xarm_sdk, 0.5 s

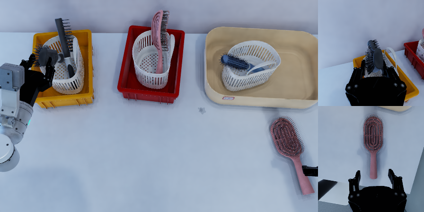R 336 -412 119, 32 9 -94, 23 -97 -2, 72. L 589 295 182, 99 -12 -12, -14 -98 -15, 38. Camera 148 -2 852, 43 -1 -90, 1 -100 2
right.set_servo_cartesian([335.7, -411.9, 119.3, -179.0, -19.4, 13.2])
right.set_gripper_position(840)
left.set_servo_cartesian([588.9, 294.7, 181.7, -128.6, -78.7, -58.9])
left.set_gripper_position(445)

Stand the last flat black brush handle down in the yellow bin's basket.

right.set_servo_cartesian([334.6, -417.5, 118.9, -179.7, -18.6, 13.2])
right.set_gripper_position(850)
left.set_servo_cartesian([590.1, 294.8, 175.6, -129.0, -78.6, -58.4])
left.set_gripper_position(0)
